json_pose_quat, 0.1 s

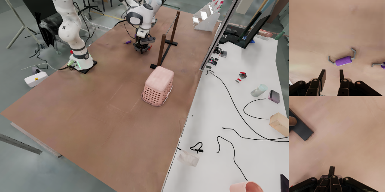R 435 -259 171, -11 2 -99, -62 -78 5, 0. L 220 172 114, -48 7 -88, 5 -99 -10, 30. Camera 861 -1149 871, -22 54 -81, 89 44 6
{"right": {"position": [0.435, -0.259, 0.171], "rotation": [0.008, 0.943, -0.328, -0.054], "gripper": 0.000}, "left": {"position": [0.220, 0.172, 0.114], "rotation": [0.044, -0.968, -0.037, 0.246], "gripper": 0.030}}

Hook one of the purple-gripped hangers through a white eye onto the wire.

{"right": {"rotation": [0.008, 0.943, -0.327, -0.054]}, "left": {"position": [0.207, 0.178, 0.107], "rotation": [0.084, -0.966, 0.034, 0.240]}}
